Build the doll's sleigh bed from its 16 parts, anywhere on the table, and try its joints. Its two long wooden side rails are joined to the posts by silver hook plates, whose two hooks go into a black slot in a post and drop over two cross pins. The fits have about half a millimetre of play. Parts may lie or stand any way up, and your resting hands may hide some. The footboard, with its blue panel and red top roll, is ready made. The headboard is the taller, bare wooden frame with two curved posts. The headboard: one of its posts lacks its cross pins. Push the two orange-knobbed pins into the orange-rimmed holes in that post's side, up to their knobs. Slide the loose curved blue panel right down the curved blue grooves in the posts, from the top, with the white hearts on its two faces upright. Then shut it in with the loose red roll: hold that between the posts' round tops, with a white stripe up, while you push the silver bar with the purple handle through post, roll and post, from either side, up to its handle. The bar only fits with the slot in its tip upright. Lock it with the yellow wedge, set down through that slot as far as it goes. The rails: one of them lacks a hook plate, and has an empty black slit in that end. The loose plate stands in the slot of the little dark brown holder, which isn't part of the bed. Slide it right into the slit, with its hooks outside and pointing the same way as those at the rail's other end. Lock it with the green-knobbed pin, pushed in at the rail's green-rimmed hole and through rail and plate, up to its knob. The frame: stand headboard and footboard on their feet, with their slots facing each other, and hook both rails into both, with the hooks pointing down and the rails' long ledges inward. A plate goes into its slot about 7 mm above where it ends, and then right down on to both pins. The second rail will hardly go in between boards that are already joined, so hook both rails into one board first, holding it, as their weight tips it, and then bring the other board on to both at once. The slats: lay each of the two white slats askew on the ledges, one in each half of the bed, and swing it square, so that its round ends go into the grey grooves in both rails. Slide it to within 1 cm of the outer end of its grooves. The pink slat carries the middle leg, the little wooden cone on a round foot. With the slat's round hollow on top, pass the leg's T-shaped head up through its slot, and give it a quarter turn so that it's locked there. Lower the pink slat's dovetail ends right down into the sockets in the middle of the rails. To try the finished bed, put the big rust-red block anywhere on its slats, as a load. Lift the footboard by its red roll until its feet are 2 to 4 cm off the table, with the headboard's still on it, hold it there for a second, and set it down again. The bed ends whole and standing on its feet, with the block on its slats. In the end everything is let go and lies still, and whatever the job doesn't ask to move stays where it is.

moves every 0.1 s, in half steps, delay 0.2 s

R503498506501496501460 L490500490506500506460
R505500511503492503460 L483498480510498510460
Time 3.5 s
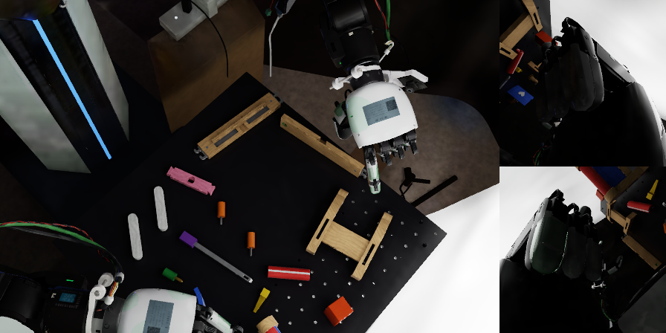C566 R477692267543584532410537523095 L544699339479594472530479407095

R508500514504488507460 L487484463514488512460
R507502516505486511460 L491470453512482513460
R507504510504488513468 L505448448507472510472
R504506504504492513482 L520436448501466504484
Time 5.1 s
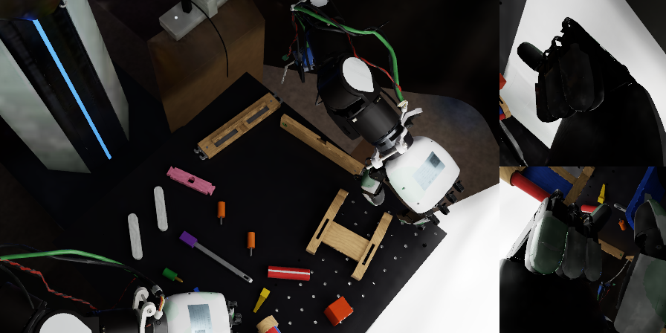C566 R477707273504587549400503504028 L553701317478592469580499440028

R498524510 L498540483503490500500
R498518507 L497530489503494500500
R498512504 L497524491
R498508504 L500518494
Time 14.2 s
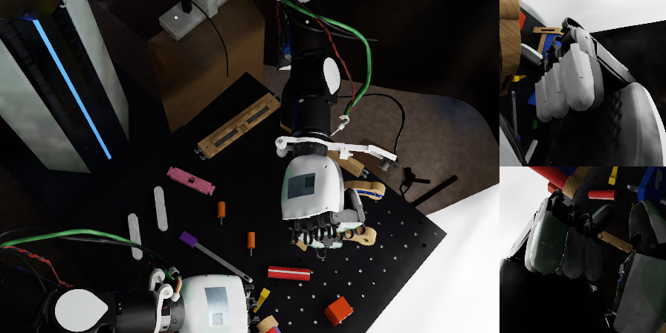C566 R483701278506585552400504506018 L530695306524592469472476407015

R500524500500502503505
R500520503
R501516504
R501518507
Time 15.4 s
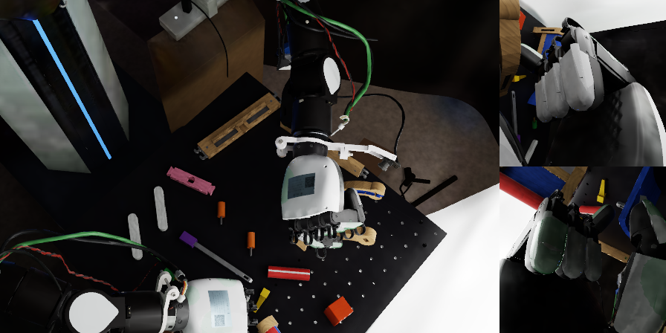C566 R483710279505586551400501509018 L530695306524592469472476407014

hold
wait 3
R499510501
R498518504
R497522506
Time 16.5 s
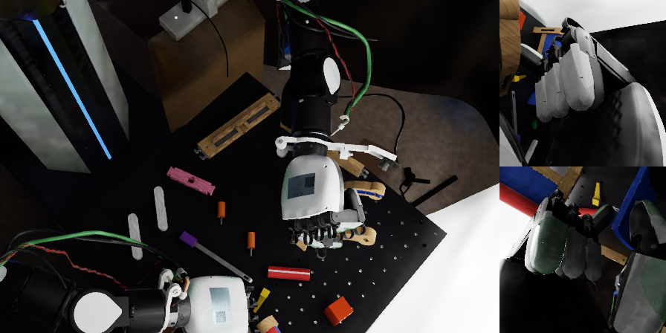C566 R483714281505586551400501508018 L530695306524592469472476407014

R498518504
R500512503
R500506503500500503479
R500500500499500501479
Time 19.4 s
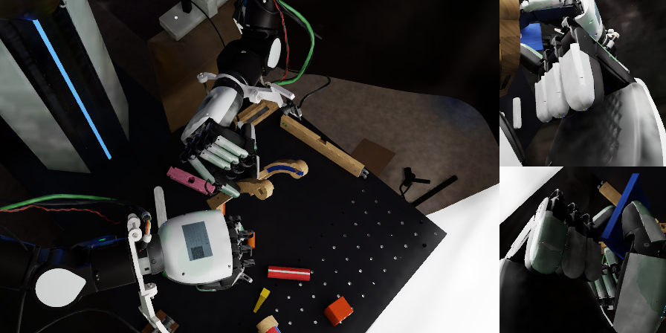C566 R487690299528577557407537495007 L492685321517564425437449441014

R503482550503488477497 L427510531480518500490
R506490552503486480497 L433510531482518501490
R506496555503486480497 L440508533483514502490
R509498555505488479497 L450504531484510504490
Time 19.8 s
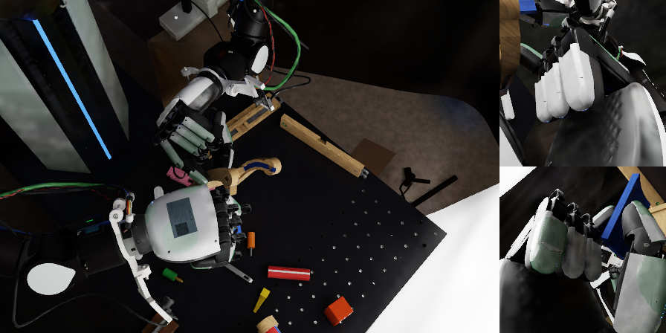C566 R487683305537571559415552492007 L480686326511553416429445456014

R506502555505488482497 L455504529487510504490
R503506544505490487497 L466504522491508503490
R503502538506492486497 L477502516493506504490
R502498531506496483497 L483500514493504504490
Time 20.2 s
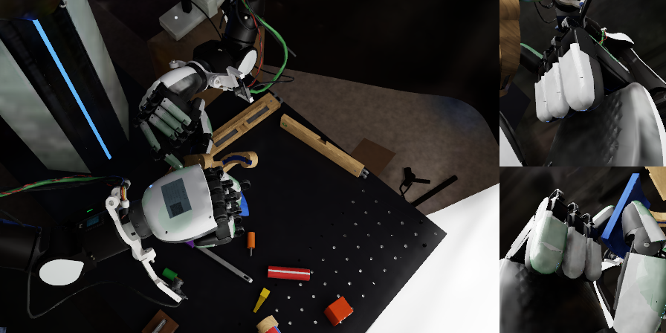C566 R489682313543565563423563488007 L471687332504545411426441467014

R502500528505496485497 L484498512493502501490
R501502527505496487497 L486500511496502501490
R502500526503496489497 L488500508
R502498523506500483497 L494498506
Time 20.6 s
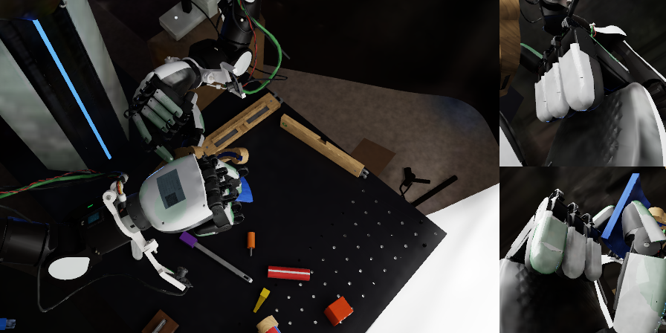C566 R489681317548559565431571487007 L468687334502541409426439471014

R501496521506504478497 L496498501
R500500520506502483497
R497504517506502489497
R498502510504504490497
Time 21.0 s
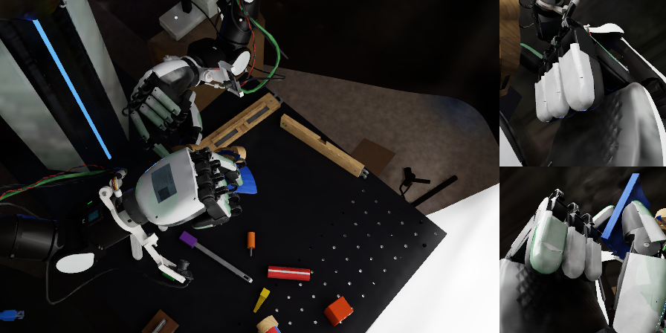C566 R490680320556551565440579490007 L467687335501541409426439472014

R498502507504502493497
R497502508
R498502507
hold
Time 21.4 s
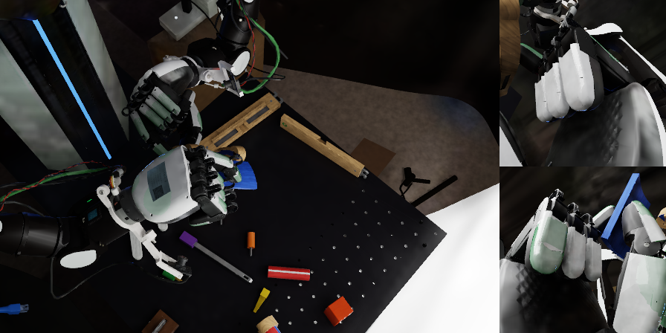C566 R490680321560546565444583493006 L467687335501540409426439472014

hold
L501482499
L503464497
R510494493498506504497 L514452500504500499490
R522488485498512507497 L524446502507498496490
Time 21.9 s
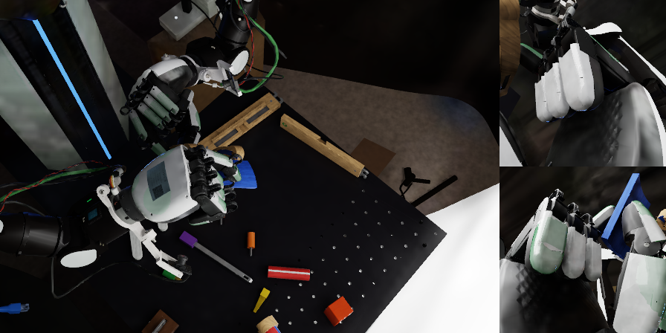C566 R490680321560546565445583493006 L466686335500541409426438472014

R533480485498518513497 L552464514518494496490
R536476485498522518497 L572484523527490499490
R528474501499518525497 L587494533533484499490
R521472513501512527497 L590494536533482499490
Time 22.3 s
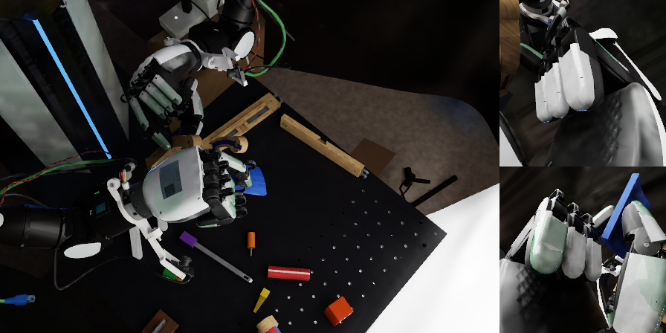C566 R495679319563550559439579499006 L470679337498550413427440467014

R511478514501506518497 L566492528520488498490
R498478530501500521497 L566490531518486499490
R491482542499496528497 L567492538525482506490
R489484538499494523497 L556490532520484503490
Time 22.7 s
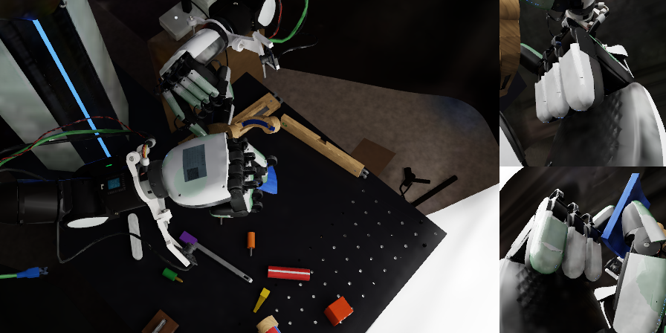C566 R498675320559560553427568505006 L482680342503565424432446451014

R483480549500488520497 L559486535518484502490
R472486557498484524497 L558488541521482508490
R473486553498484518497 L554488537517484503490
R479502556498482516497 L563490534517482503490
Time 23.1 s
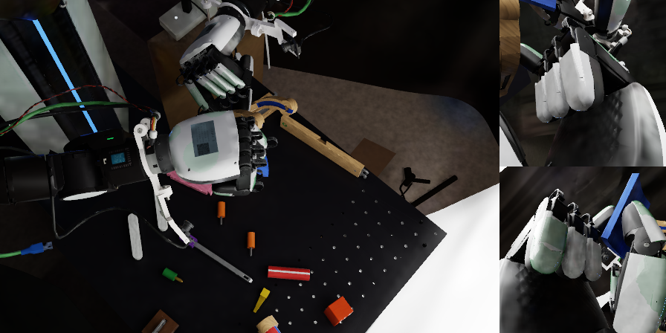C566 R496674328546569556416554501006 L491679349504576435440450437014

R480520558498478518497 L570498536520478506490
R482524550500480517497 L566498531515480505490
R485538542497484520497 L566498531514480506490
R485554536497486525497 L569502534517478509490
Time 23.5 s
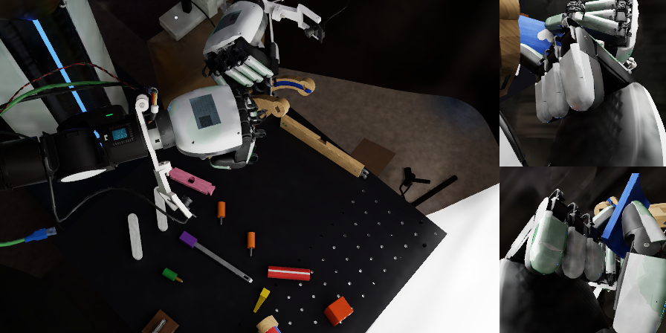C566 R492675338530574560410544490006 L500679355505584446450455426014

R487552532498486524497 L563502531515480507490
R487556529497490525497 L564498533514478509490
R485564525494492528497 L567494536514474512490
R487554521495494524497 L560492531510478507490
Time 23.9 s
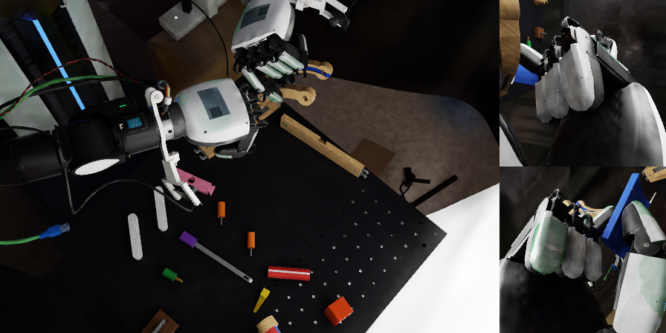C566 R489684344513578561406530482006 L509680360504589456463460416014

R490558515491500525497 L561488535508476509490
R491566511488506528497 L564488544511474514490
R497552506488504520497 L553490535508480509490
R504554502487510518497 L549496531507482504490
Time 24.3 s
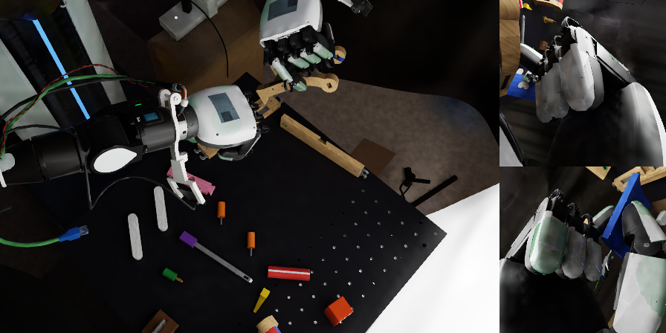C566 R486694348498581559403512479006 L519679366501593462479463410014

R513558496488520520497 L539506529507482510490
R529556489486526514497 L525522523506488506490
R534544495490526507497 L517528515503494500490
R528528501493518501497 L503528509
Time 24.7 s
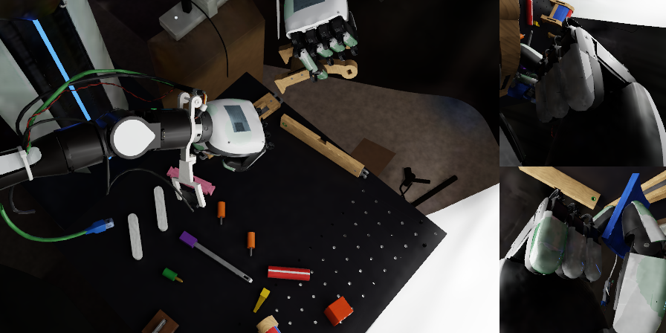C566 R487705346494584553400499490006 L527679371500594466492466406014

R525520503496512498497 L498520504
R523516503497512497497 L501508501
R523516501497512497497 L504500502
R516512499497508497497 L504498502
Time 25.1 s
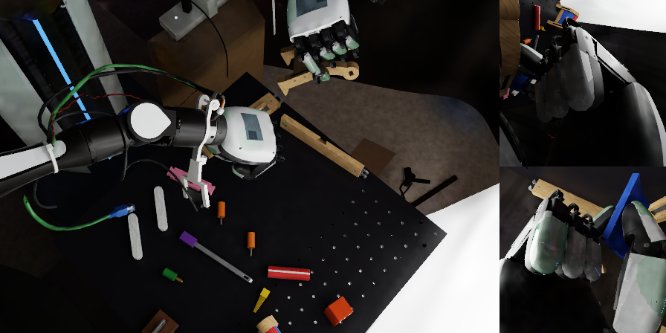C566 R493710346500586551400498503006 L527683372500594467492467406014

R508512500 L504500502
R503514500 L504500502
R501518499
R501518499
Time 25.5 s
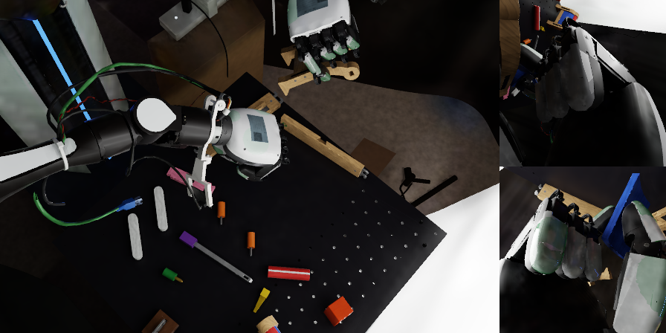C566 R495712346504587550400500507006 L527683372500594467493467406014

R504516499501502499497
R503510500
R500506497
hold
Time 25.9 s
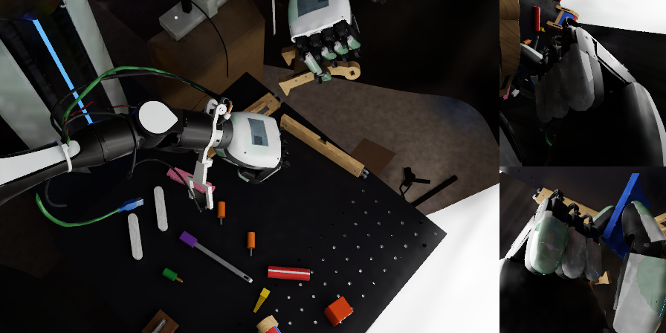C566 R496715346505586550400500508006 L528683372500594467493467406014

hold
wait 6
R500504500
R500510500
R499514499
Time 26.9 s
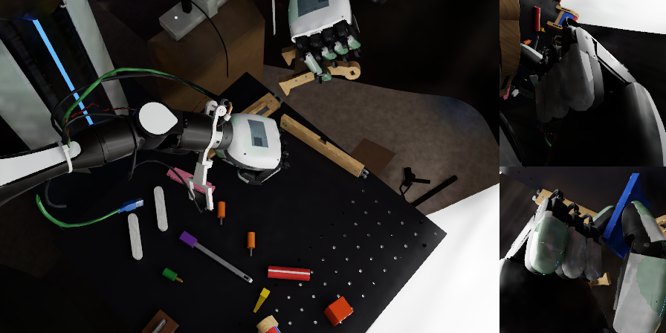C566 R496715346505586550400501508006 L528683372500594467493467406014

R500516500500500503497
R500510503
R500504503
hold
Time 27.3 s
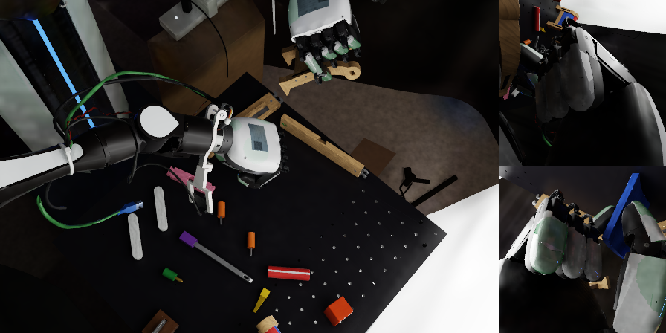C566 R496717345505586550400500509006 L528683372500594467493467406014

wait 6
R500502503500500500521
R500502503500500500521
R499502501500500500514
R501496499500500500510
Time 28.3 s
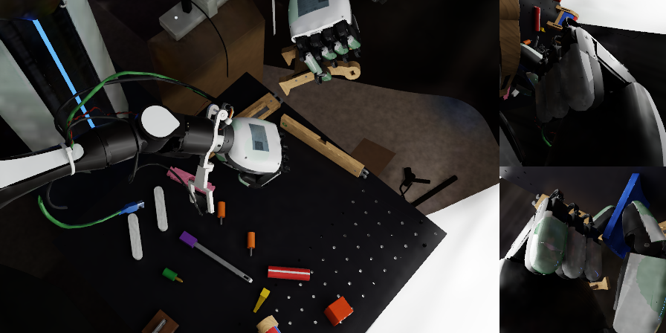C566 R496718345504587550400500509009 L528683372500594467493467406014

R501498499500500500507
R501498499500500500506
R501498499500500500506
R501498499500500500505
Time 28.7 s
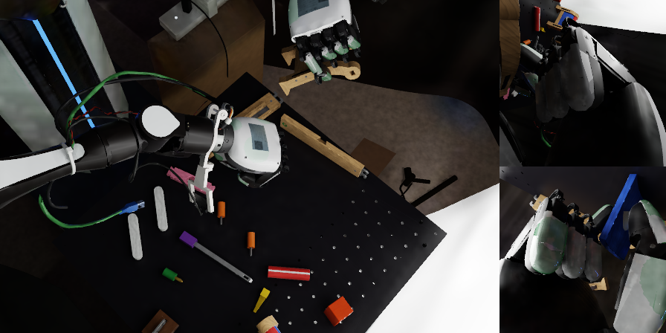C566 R495718346504586550400499508016 L528683372500594467493467406014

R500480492500500500505
R500462483499500499505
R502450476500500497505
R501448472500500497505
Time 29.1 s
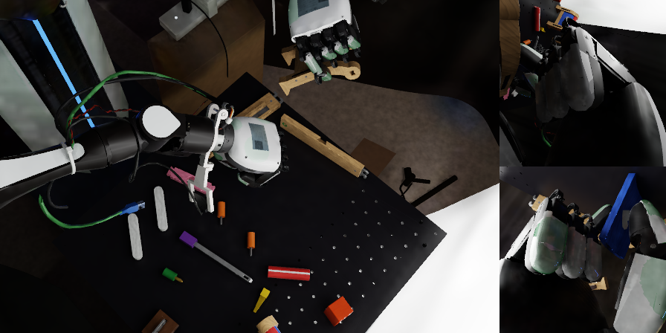C566 R495717346503586550400498508017 L528683372500594467493467406014

R494464462496500496505
R486478453493498496505
R472504441487496498500
R462522437484494501500
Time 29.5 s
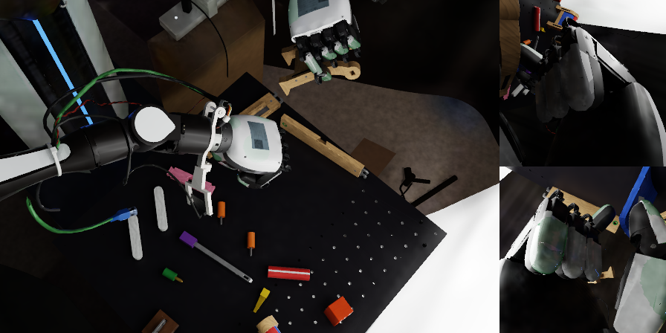C566 R495709341504587549400501506017 L528683372500594467493467406014

R460530438483494502500
R473518463491496503500
R477516473493496501500
R478518477493496501500
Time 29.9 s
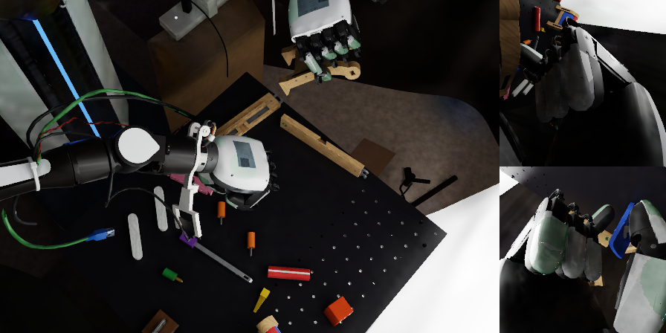C566 R490712331502591541400501502017 L528683372500594467493467406014

R478520477493496501500
R479518478
R482514481496498501500
R488508487
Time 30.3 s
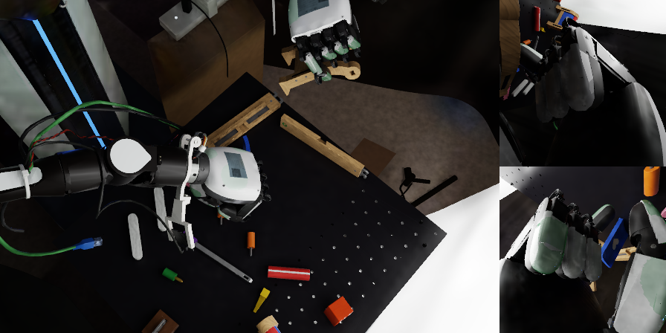C566 R486715327501593537400501499017 L528683372500594467493467406014

R493510496
R497512500
R496516501
R497518500499498501500
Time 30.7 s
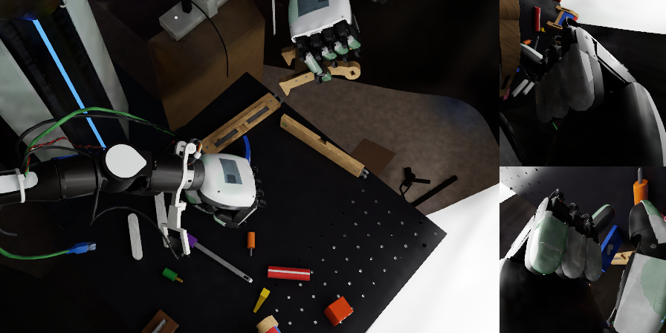C566 R485717325500594535400501499017 L528683372500594467493467406014

R499516501
R499510501
hold
hold
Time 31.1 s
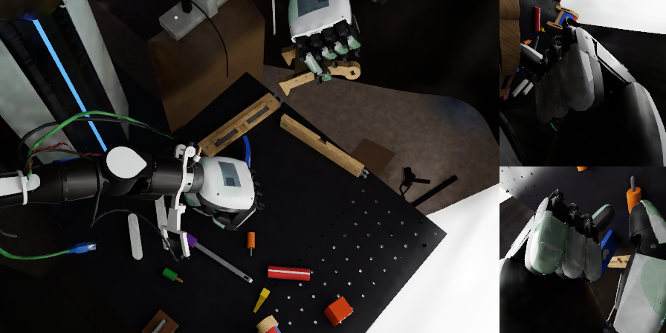C566 R484720325500594535400500498017 L528683372500594467493467406014

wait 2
R500510503
R501518504499502499500
R500520506
R498518504499502501500
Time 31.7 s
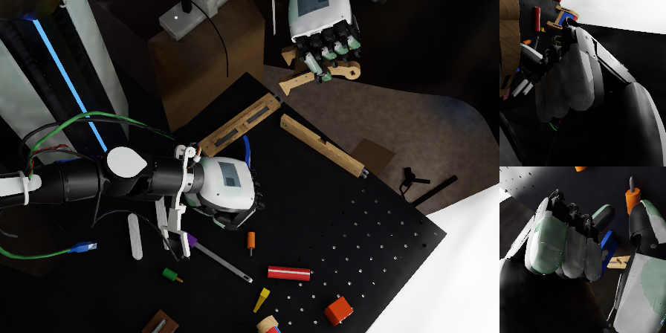C566 R484721325500594535400501498017 L528683372500594467493467406014

R498518504
R500514503
R500512503500502500496
R501510501
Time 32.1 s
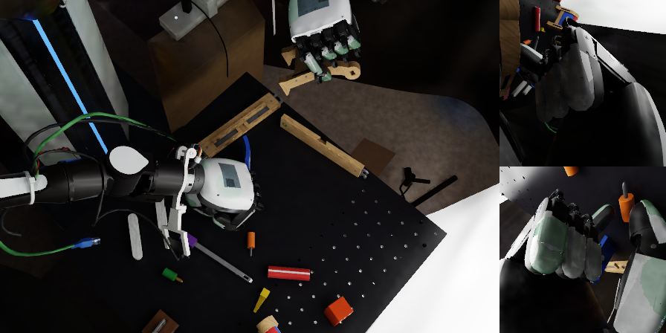C566 R484724326500594534400500499017 L528683372500594467493467406014

R500508500
R500508500
R499508499499500501494
R499508499499500501494
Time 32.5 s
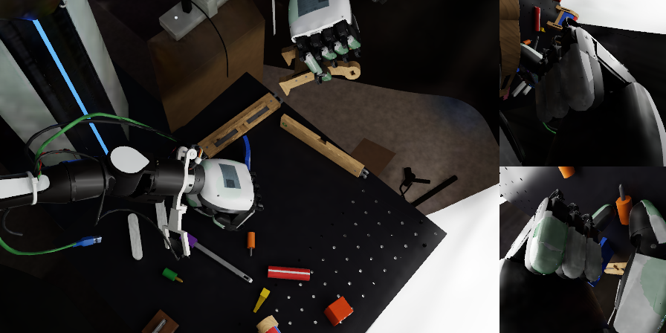C566 R484725326501594535400501500017 L528683372500594467493467406014

R500508500499500501492
R500506500499500501492
R500506500500500500494
R500506500500500500495
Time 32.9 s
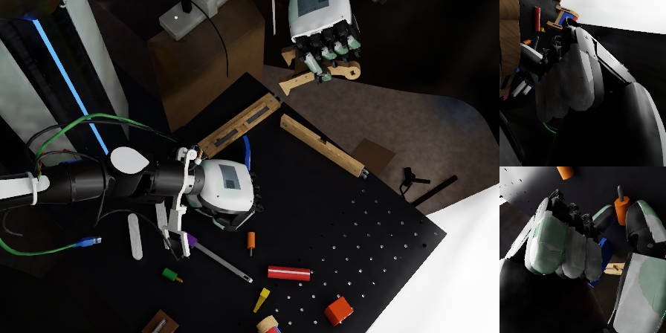C566 R484726326500594535400500500011 L528683372500594467493467406014

R500506500499500501495
R500504500499500501495
R500504500500500500504
R500504500
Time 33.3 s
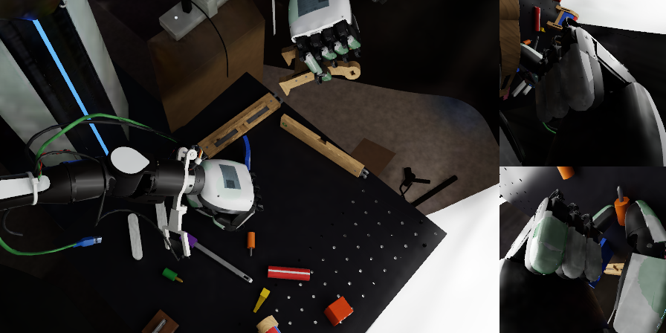C566 R484726326500594534400500500011 L528683372500594467493467406014

R500504500
R500504500
R500504500
R500506500
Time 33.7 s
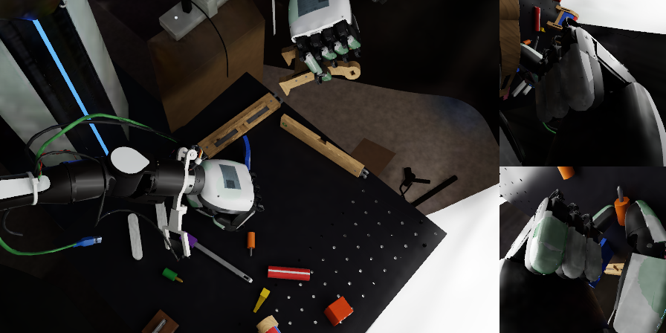C566 R484726326501594535400501500011 L528683372500594467493467406014

R500504500
R500504500
R500504500
R500504500
R500504500
R499504501
R500504500
R500484500 L485498493503502509490
R499462501497500500500 L471498484505504514490
R487446507489500497500 L475484474502500514490
R474440514483500494500 L482472467500496514490
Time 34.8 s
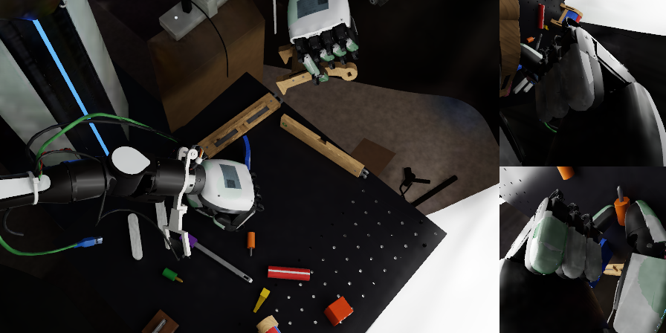C566 R484725326499594534400499499011 L526685373496595471493470405014

R451448519477500499500 L505468462498486513490
R436454520474498502500 L526468458494478511490
R443464518480498502500 L526474464493480507490
R440468516480498505500 L519492459495482513490
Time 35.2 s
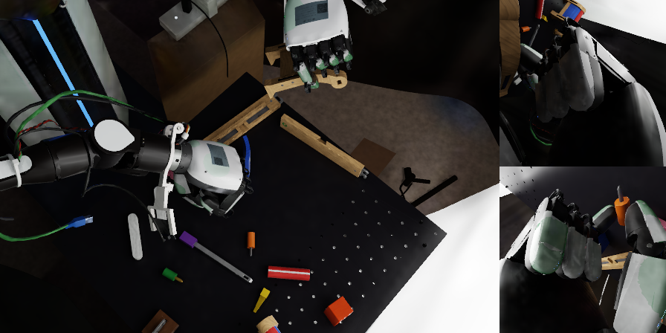C566 R478716328499598519400500498011 L523682368486595473500473404014

R433468511477496508500 L512504452497482520490
R437472513481496507500 L508508454497486520490
R439486523493488513500 L501512443498488524490
R437500527498480518500 L497516433501484530490
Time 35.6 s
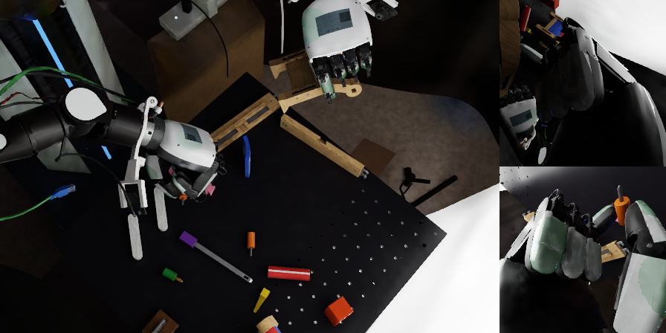C566 R467711330494600504400495496011 L528681361481593469516472405014

R443506535511474517500 L489514422502484534490
R452508543519472515500 L479512417502486534490
R461502546524472510500 L470508413503490533490
R468494545525474506500 L462504414505492534490
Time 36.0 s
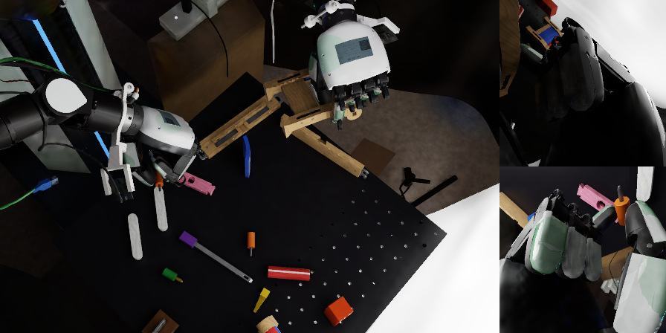C566 R456712337482598503403483480011 L528683351466588467534479408014

R478482546528478498500 L452498415506494536490
R486474546531482492500 L447492418508496534490
R492478527521488493500 L458492438505498523490
R499474523519494491500 L453486442504500521490
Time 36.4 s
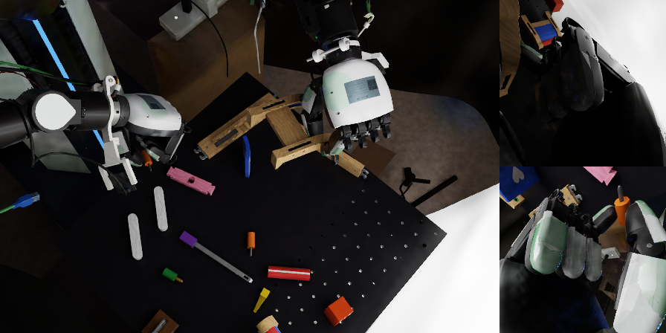C566 R451711347477596517410486460011 L523685338449580468545492411014

R505464526522496485500 L448484442507500524490
R505464526520494483500 L453482448507500521490
R509460519519498482500 L446478446507502521490
R514456514520500481500 L438474446509502524490
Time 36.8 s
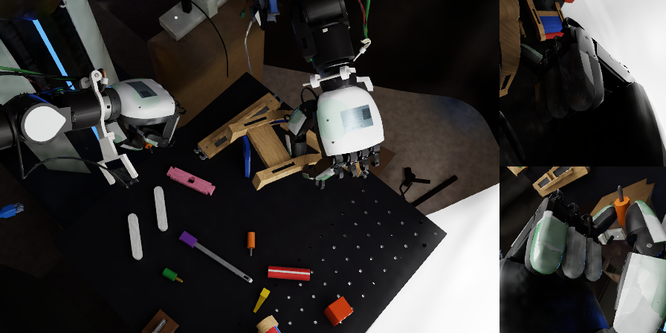C566 R451706353483594529412499452011 L515683329438572470548504412014

R517456512517502481500 L442476451509502521490
R522448506518506475500 L446498449508502520490
R528438501521510469500 L450522448508500520490
R517454500515508481500 L467522465507500513490
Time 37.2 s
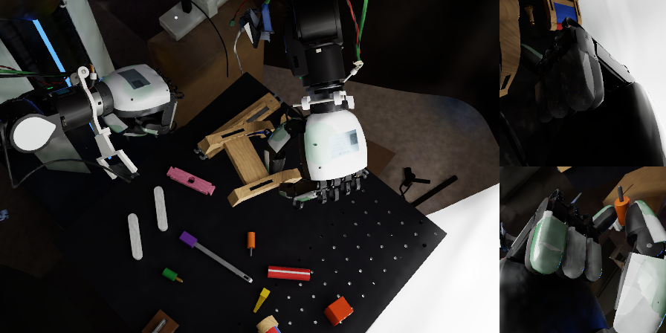C566 R454698356494591540414516452011 L506680321428564473547517413014

R519454488510512482500 L477538473507500507490
R526444481512516475500 L484552474504496507490
R522452485512512478500 L492542480
R520452478509514480500 L490536490504500502490
